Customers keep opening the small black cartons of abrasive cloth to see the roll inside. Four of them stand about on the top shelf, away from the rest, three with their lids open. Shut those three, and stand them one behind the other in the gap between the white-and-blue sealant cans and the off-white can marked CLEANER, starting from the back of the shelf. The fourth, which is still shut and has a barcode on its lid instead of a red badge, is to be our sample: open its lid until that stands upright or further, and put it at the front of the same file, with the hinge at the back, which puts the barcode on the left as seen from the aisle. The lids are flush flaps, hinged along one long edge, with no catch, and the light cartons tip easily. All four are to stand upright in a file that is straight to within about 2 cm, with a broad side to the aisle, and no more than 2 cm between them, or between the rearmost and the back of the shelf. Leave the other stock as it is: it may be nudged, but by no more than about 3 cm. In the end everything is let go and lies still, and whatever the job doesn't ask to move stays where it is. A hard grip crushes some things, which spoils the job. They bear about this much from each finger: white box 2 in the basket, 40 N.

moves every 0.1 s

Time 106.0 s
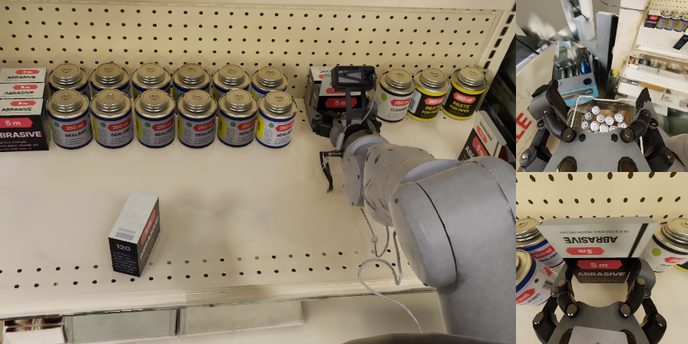C546 R553663457485523596599502515105e558597336 L409628226454528585588499548120e475677152

R501502500
R501502499
R502503498
R503497486493501499500
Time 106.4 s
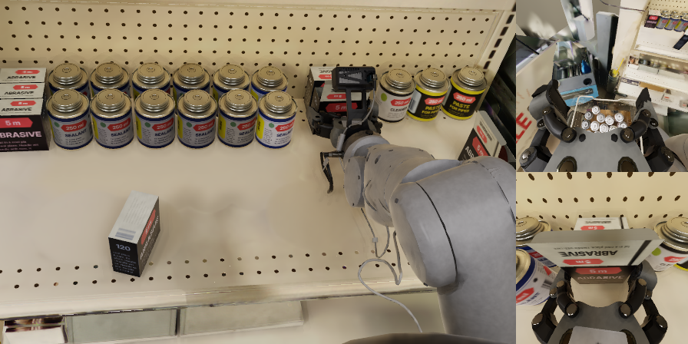C546 R554664456485526595599502515107e559596335 L409628226454528585588499548120e475677152

R504490474488501498500
R502478472488500498500e518475464
R503478473486500498500e520478465
R500475478485500499500
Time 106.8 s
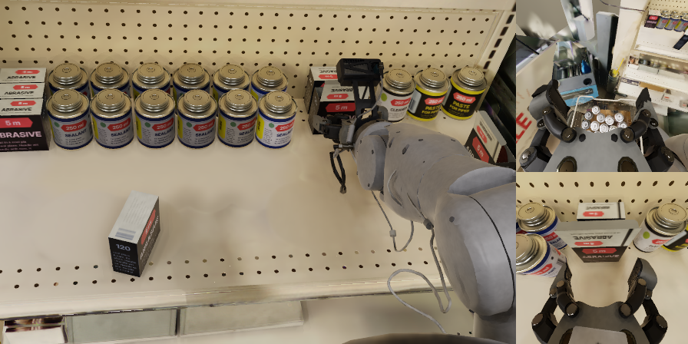C546 R555659445487547587599501514107e565588323 L409628226454528585588499548120e475677152

R499471483485500498500
R499468487485500498460
R499469488484500498460
R499479494492500499460
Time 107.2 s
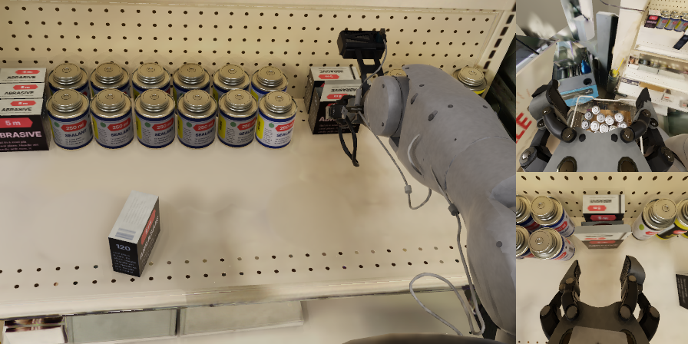C546 R555649439489566574599501514070e569585317 L409628226454528585588499548120e475677152

R499489501499500500479
R501500500500501500491
hold
hold
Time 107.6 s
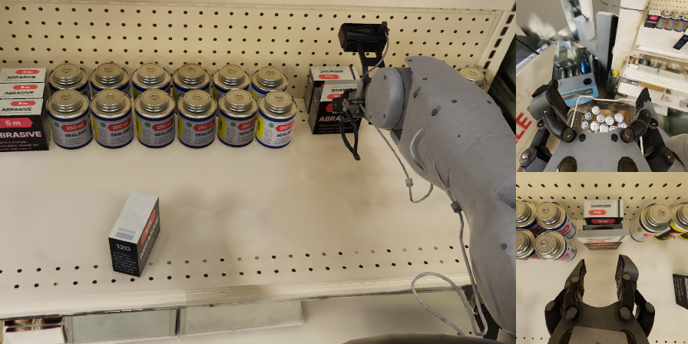C546 R555648439489567574599501514056e569585317 L409628226454528585588499548120e475677152

hold
hold
R499503507500498500500
R497506514500496500500
R498500521
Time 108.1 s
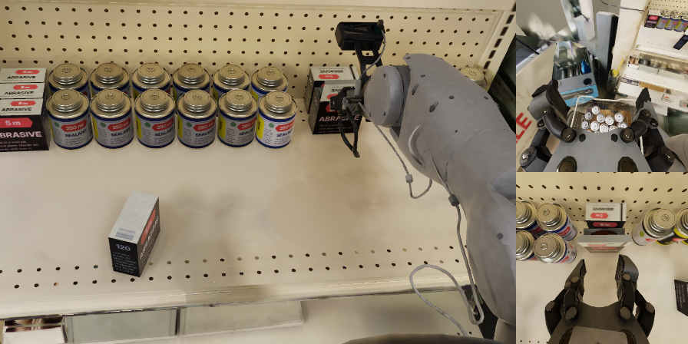C546 R554648443487567573599501517056e569586321 L409628226454528585588499548120e475677152

R499492525
R498487529
R499488531
R498497530
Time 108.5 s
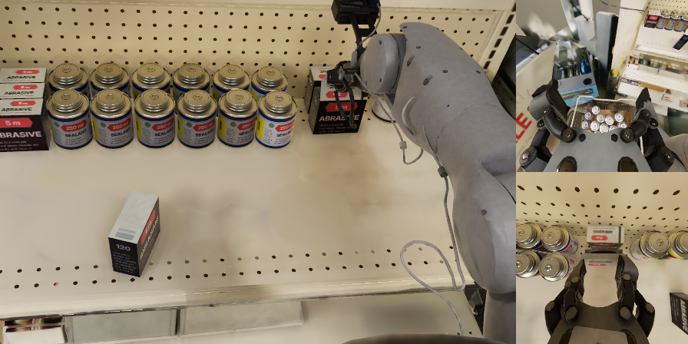C546 R553644454486566574598501517056e569589330 L409628226454528585588499548120e475677152

R498505528
R497515518
R497519510e503507514
R498515505e504504508
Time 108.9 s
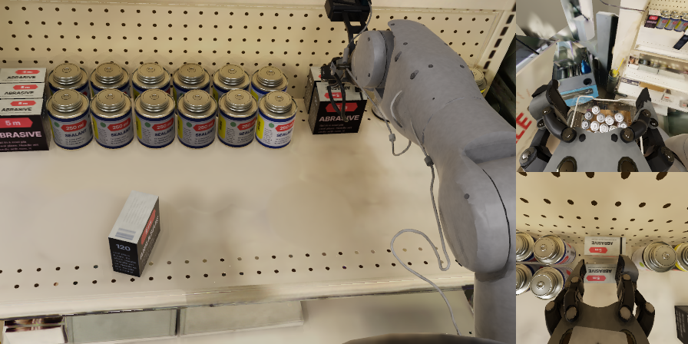C546 R552648460487566574599501517056e569593337 L409628226454528585588499548120e475677152

R499510503
R500499501
R500492500
R501485497
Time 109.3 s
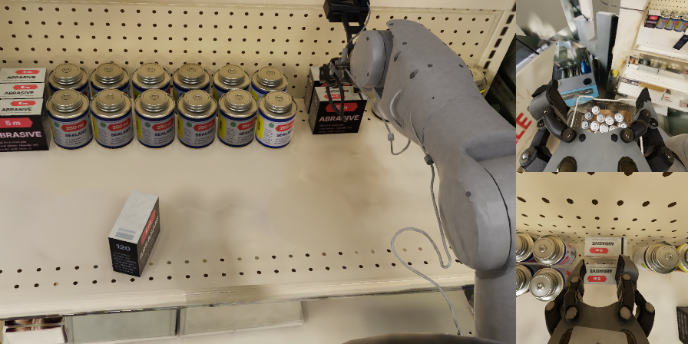C546 R551648461486567573599501517056e570593338 L409628226454528585588499548120e475677152

R501481495
R501486497
R500494499
hold
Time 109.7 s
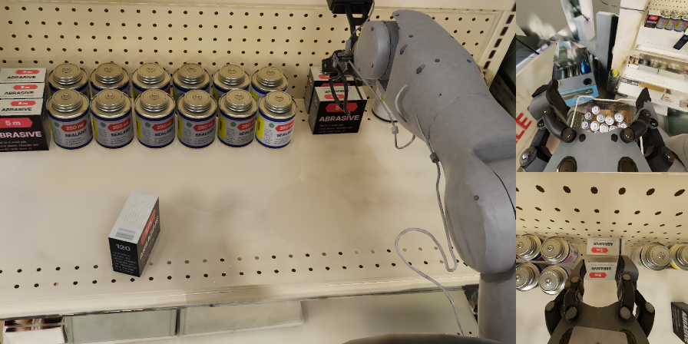C546 R551644459486567573599502517056e570592336 L409628226454528585588499548120e475677152

hold
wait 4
R510500494500508500460
R520501487500516500460
R521501484500518500460
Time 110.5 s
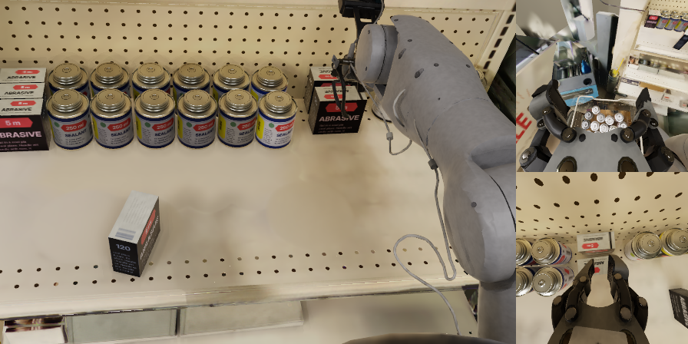C546 R557644456498567574600502501016e569591333 L409628226454528585588499548120e475677152

R522501484500517500476
R522502484500517500491
R522502484500518500500
R521502484500518499500
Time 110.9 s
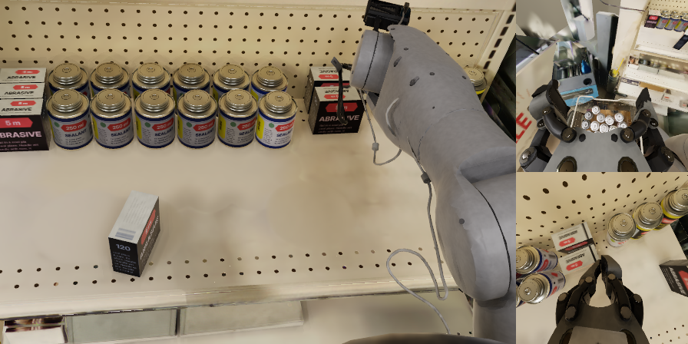C546 R567645449518567572597502474000e565590328 L409628226454528585588499548120e475677152

R521502484500518499500
R522502484500518500500e496500496
R522502485500517500500e497500497
R521503485500517500500
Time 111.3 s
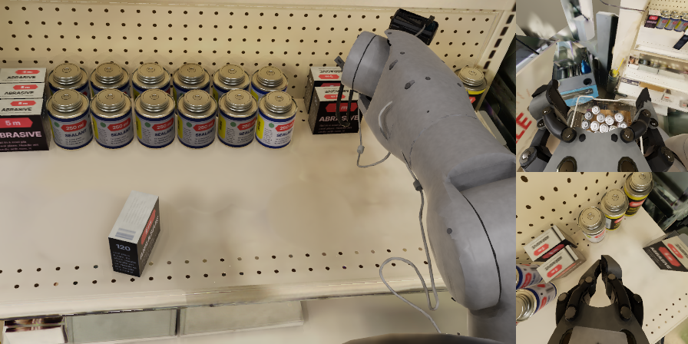C546 R577646443537567564586502449000e562590326 L409628226454528585588499548120e475677152

R522502484500518499500
R522503484500518499500
R522502485500518500500
R522502486500518500500e479512503
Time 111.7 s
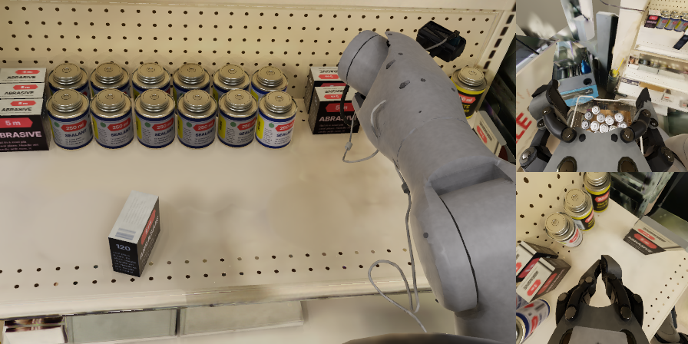C546 R586647435552568552569502428000e559592327 L409628226454528585588499548120e475677152

R522501486501518499500e475515505
R513500492501510498500
R511500493500509499500
R514501491500511500500e483513506
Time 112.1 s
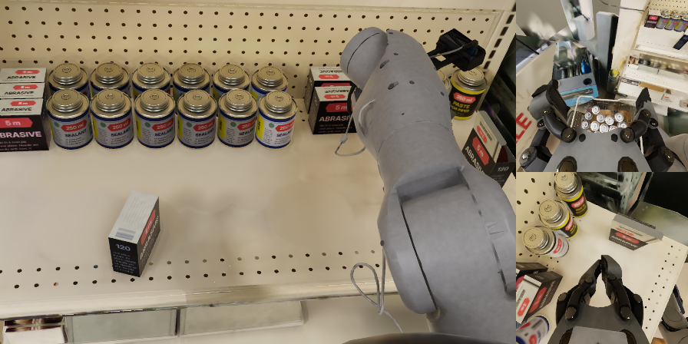C546 R593648431561568541554502416000e552596328 L409628226454528585588499548120e475677152

R514502492500511499500e480516507
R508499496500506498500
R505500497500505499500
R507501496500506500500e487512505
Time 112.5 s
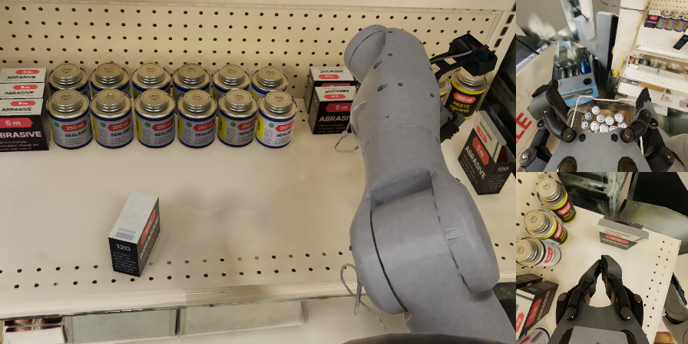C546 R596648428566567534545501411000e548600330 L409628226454528585588499548120e475677152

R508502496500505500500e484515505
R507499497501504499500
R505500497500504499500
R505501496500505500500
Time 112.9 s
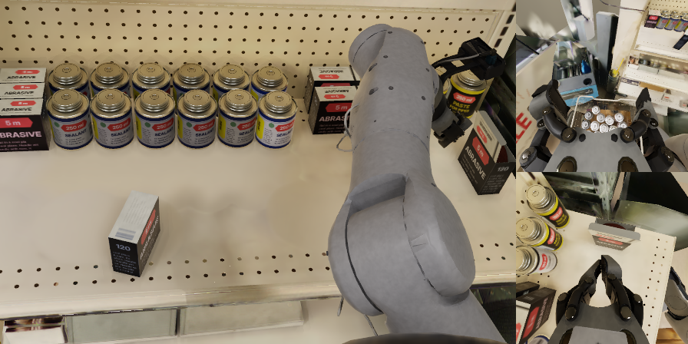C546 R599648427568567530539501408000e544604331 L409628226454528585588499548120e475677152

R506502497500505500500e488515507
R505501498500503499500e488515506
hold
hold
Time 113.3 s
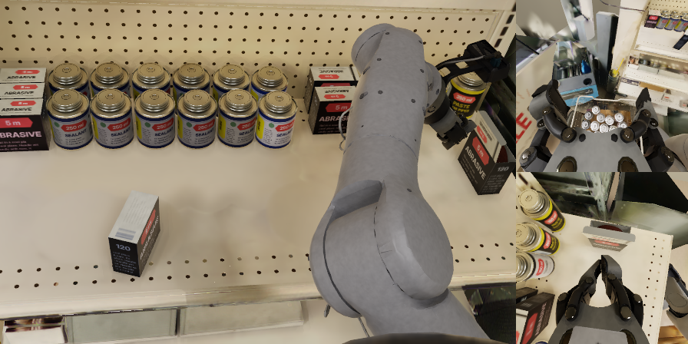C546 R600648426570566527535501406000e541608333 L409628226454528585588499548120e475677152

hold
hold
R506504502
R513507502
R523499501
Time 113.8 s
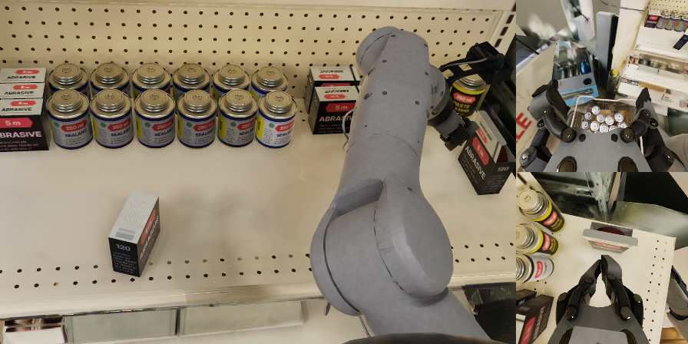C546 R603649427569566528536501407000e541608334 L409628226454528585588499548120e475677152

R527489501e505502508
R532485502e507501510
R535485502
R534495503
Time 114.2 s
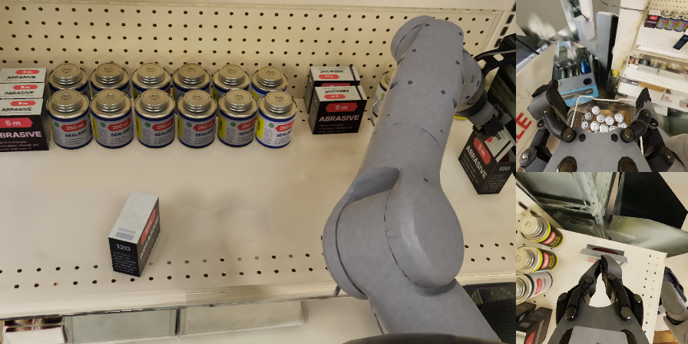C546 R615644428570566528536501407000e545607338 L409628226454528585588499548120e475677152

R532502505
R521511506e504509514
R511516506e497514513
R505514504
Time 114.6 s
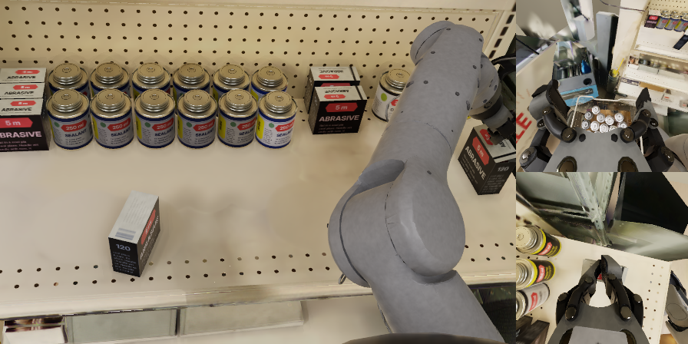C546 R622648430569567528536502407000e547609342 L409628226454528585588499548120e475677152

R505509501
R503497500500500500540
R502489500500500501540
R500489498500504500540e497508505
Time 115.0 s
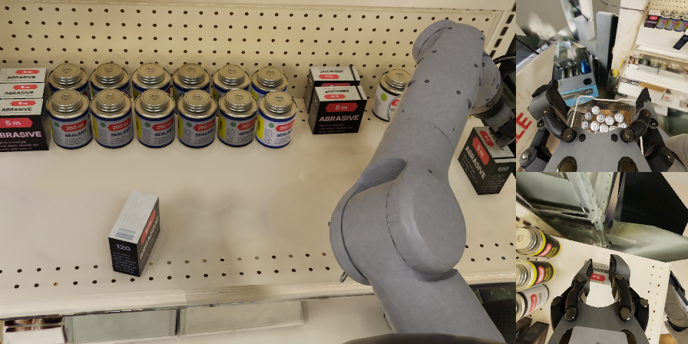C546 R622647430569567527535501406035e547610343 L409628226454528585588499548120e475677152

R498494495501509498540e493516509
R498498496500508497540
R498499496500508498540
R498498495500509498540
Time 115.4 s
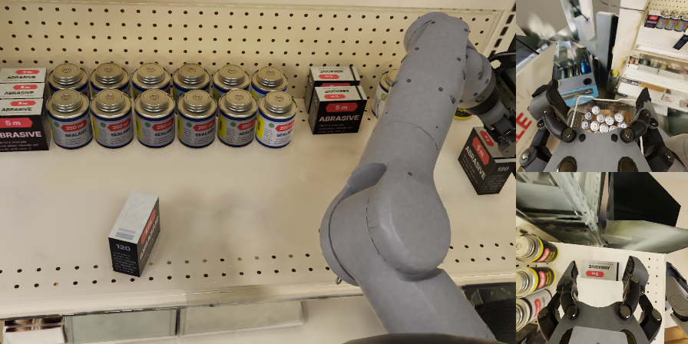C546 R621646428574565518523501403093e545614345 L409628226454528585588499548120e475677152

R497498496500508498533e495521512
R499499499500504499519e495518509
R503498500500502497507
R502500500
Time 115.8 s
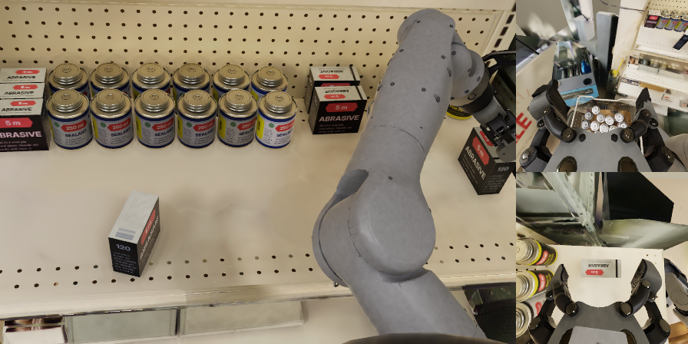C546 R620646428575564515518501402118e544619348 L409628226454528585588499548120e475677152

R501500500
hold
R502499499
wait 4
R497512499
R494524498
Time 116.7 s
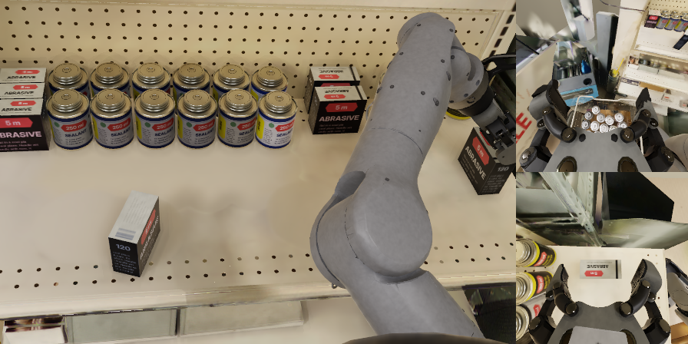C546 R620648427576564514517502401119e542621348 L409628226454528585588499548120e475677152

R490530498
R490527499e485528502
R493518499e489525503
R496513499
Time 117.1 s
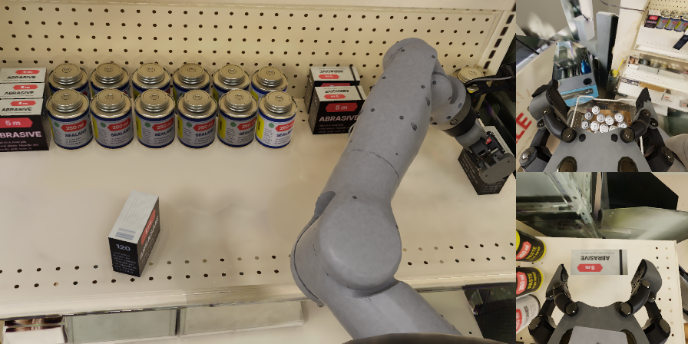C546 R617658427576564514517501401119e538629348 L409628226454528585588499548120e475677152

R495513500
R494513500
R496508500
R497504500500500500460e498510502
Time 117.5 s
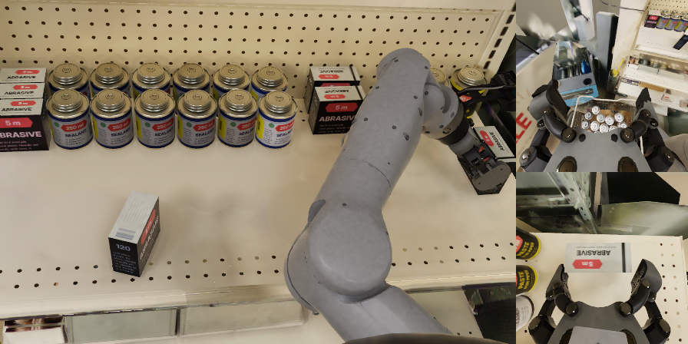C546 R616662426576564514517501401112e536633348 L409628226454528585588499548120e475677152

R498502501500500501460e498510502
R499500501500500500460
R500500501500500500460
R500491501500499500460
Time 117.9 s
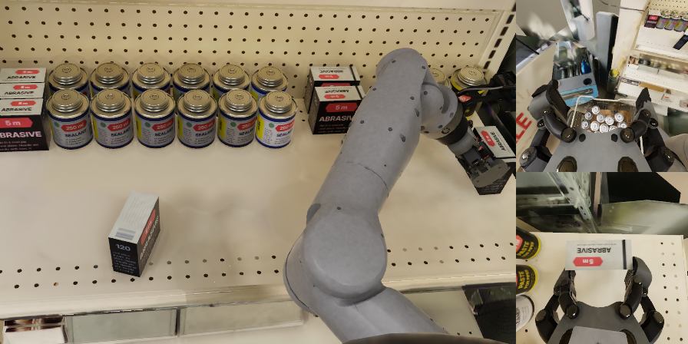C546 R616661426576564514517501401094e536634349 L409628226454528585588499548120e475677152

R499482500500499500460
R499486501
R499495501
hold
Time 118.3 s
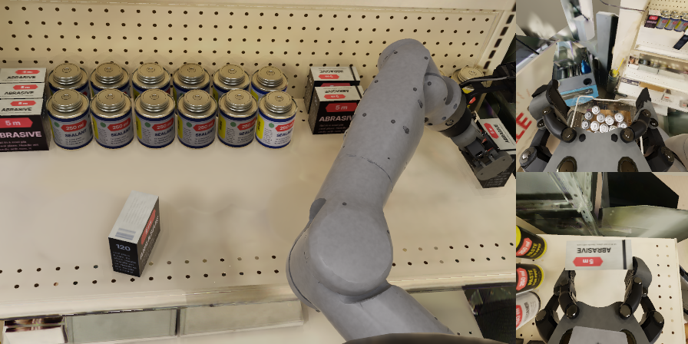C546 R616657426576564514518501402094e537631348 L409628226454528585588499548120e475677152

hold
Re501499500
R500498501498497500490e500494498
R500497501496492500490e500487493
R498496503495487501490e499480488
R494496504495483502490e499475484
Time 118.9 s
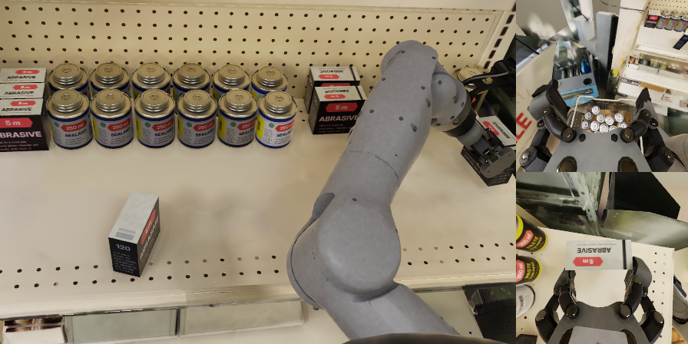C546 R616656428573565521532495405094e537626345 L409628226454528585588499548120e475677152

R490496507495480502490e500471480
R484497509496477502490e502468477
R476498512496473502490e504466473
R467498512497470503490e506465470
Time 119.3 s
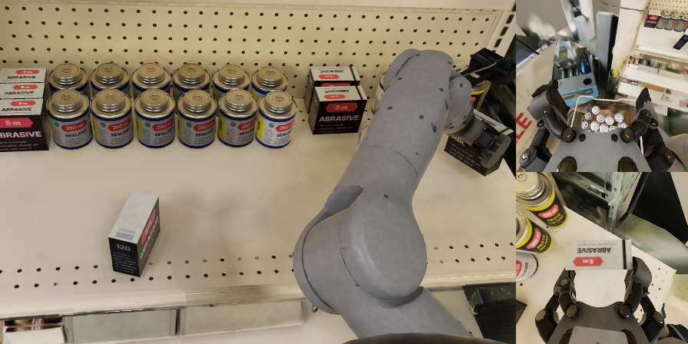C546 R610655432561568541563489423094e538613336 L409628226454528585588499548120e475677152

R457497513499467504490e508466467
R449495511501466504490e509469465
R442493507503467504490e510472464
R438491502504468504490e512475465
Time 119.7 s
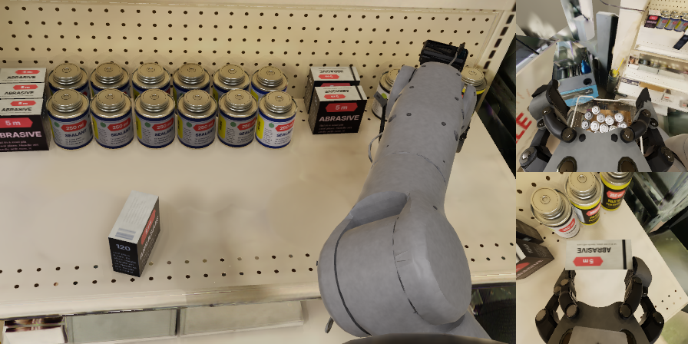C546 R589654437531569565593493463092e542602323 L409628226454528585588499548120e475677152

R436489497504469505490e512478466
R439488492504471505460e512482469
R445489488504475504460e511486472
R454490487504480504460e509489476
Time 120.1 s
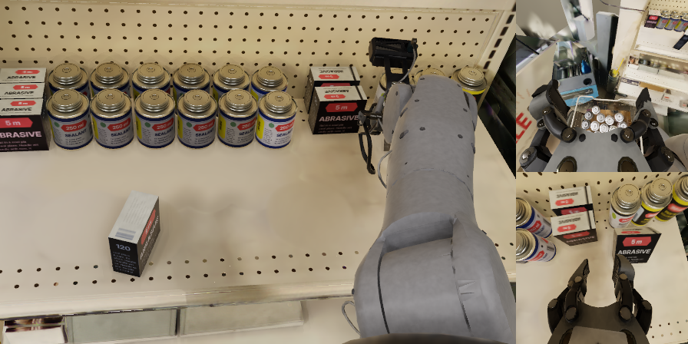C546 R565650434499566575600500501036e546595312 L409628226454528585588499548120e475677152

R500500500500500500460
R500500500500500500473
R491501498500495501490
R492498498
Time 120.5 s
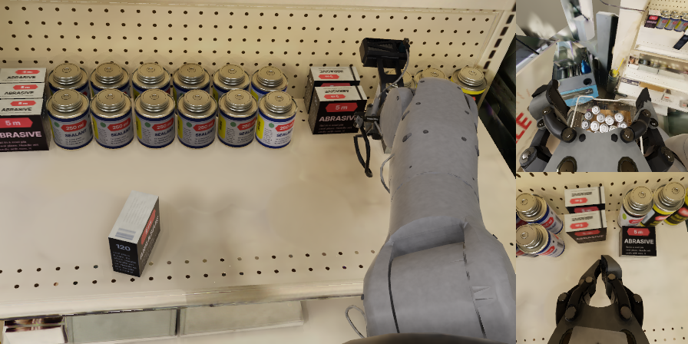C546 R563649433496565576600501505000e548594311 L409628226454528585588499548120e475677152

hold
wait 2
R510503502495501500540
R521506504490501500540
R528506507488501500540
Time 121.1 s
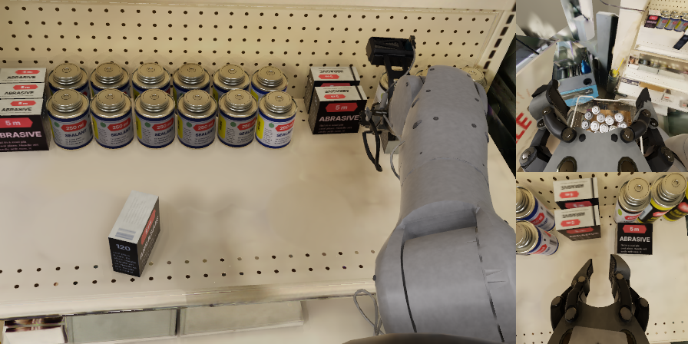C546 R568651434496572569600500505036e551592315 L409628226454528585588499548120e475677152

R528506508488501500540e530490527
R527506508488502501540e531492527
R525507507488502502540
R526507507488501501540
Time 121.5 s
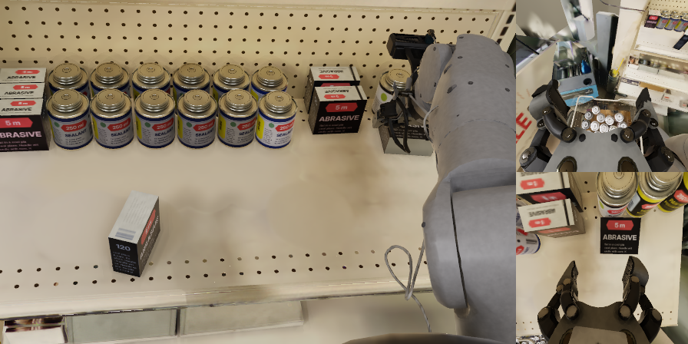C546 R578653436497584555600501503093e561590326 L409628226454528585588499548120e475677152

R528507508488501500526
R524511509490501500512
R519515510492501500500
R511520509495501500500
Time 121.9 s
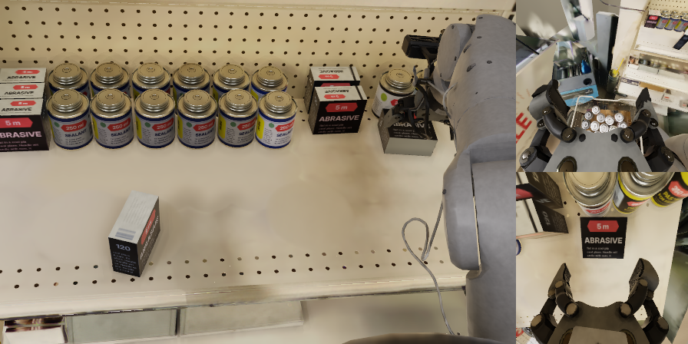C546 R586658440498590544600501502112e568593336 L409628226454528585588499548120e475677152

R505522509
R500520507
R499516506e505503507
R500513505e506502506
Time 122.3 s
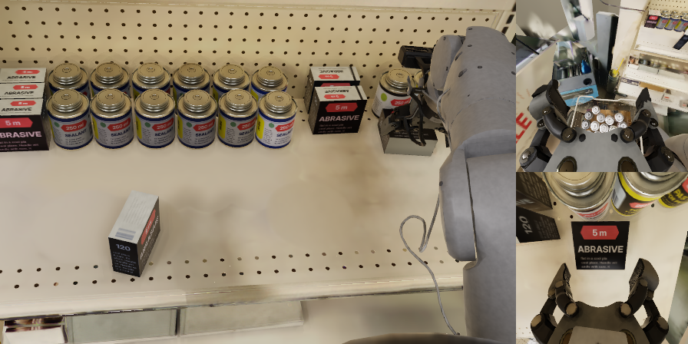C546 R587664442498590543600501502112e569595340 L409628226454528585588499548120e475677152

R500510504
R500508504
R500507503
R501504501500500500460
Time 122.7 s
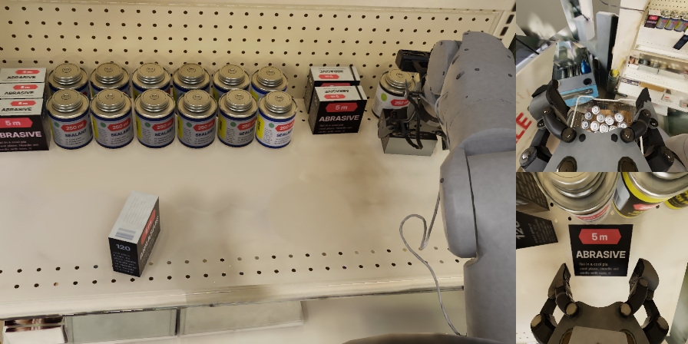C546 R587667444498590543600501502106e570596342 L409628226454528585588499548120e475677152

R501502500500500500460
R500501500500500500460
R500501500500500500460
R501498497500500500460
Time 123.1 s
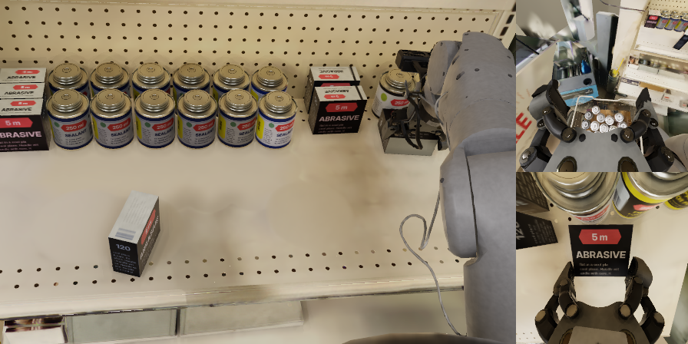C546 R587667444498590543600501502096e570596342 L409628226454528585588499548120e475677152

R501494495500500500460
R501495496
R500496499
hold
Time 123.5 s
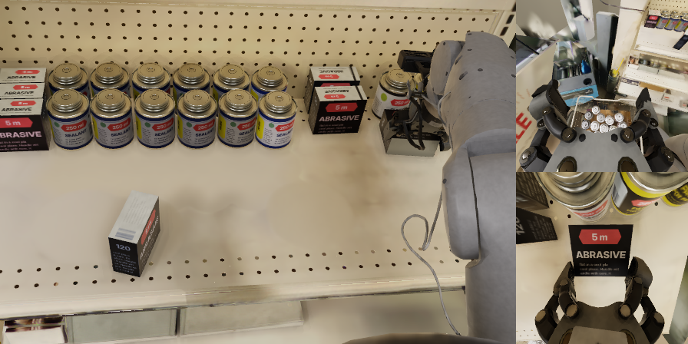C546 R587666442498590543600502502096e570595341 L409628226454528585588499548120e475677152

R500498500
R500498500
hold
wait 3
R501498487
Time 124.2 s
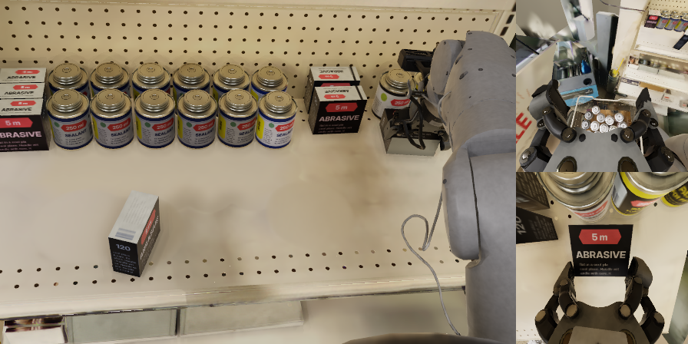C546 R587666441498590543600501502096e569594339 L409628226454528585588499548120e475677152

R502497475
R498496470500499500490
R493497469501498500490
R490498469501497500490
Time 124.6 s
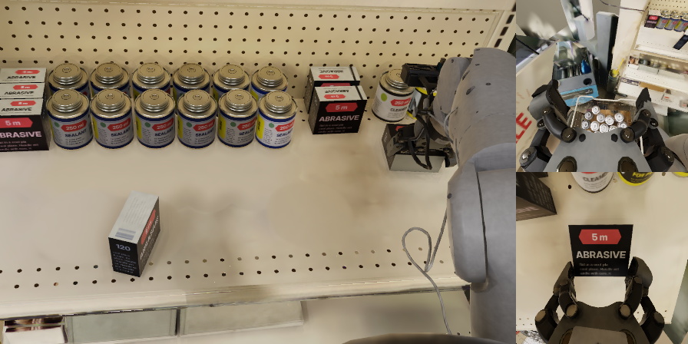C546 R586665430497590543600501504096e567590329 L409628226454528585588499548120e475677152

R489499468500497500490e497489469
R488499469501497500490e499490469
R486500469501497501490
R486500469500497501490
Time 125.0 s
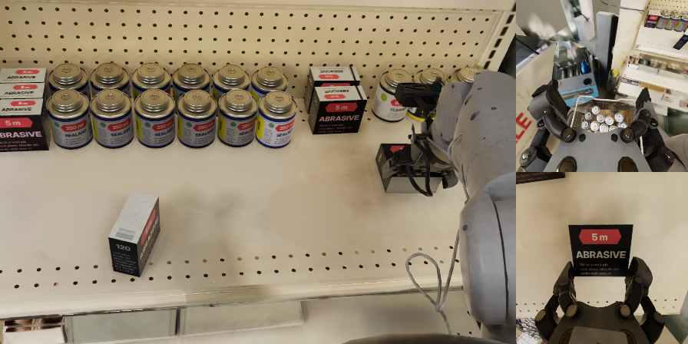C546 R582665417495590543600502508096e565586317 L409628226454528585588499548120e475677152

R487500469500496500490
R488500470501496500490
R490500473e508494469
R494500483e514494480
